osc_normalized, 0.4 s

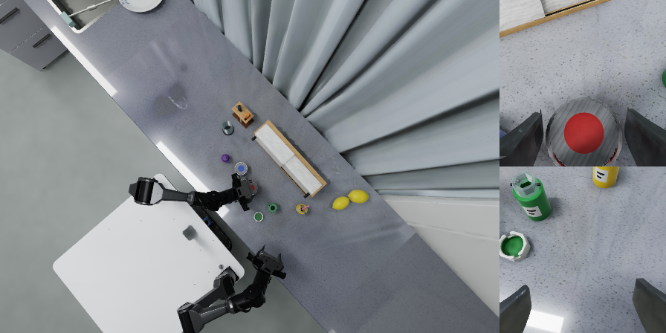R 261 -298 140, 63 22 -74, 33 -95 0, 69. L 377 -43 61, 66 -26 -70, -37 -93 0, 62. Camera 358 -55 1299, 6 7 -100, 75 -66 0

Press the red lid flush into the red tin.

[0.000, 0.000, 0.000, 0.000, 0.000, 0.000, -0.34, -0.006, 0.025, 0.118, 0.008, 0.004, 0.020, 0.32]
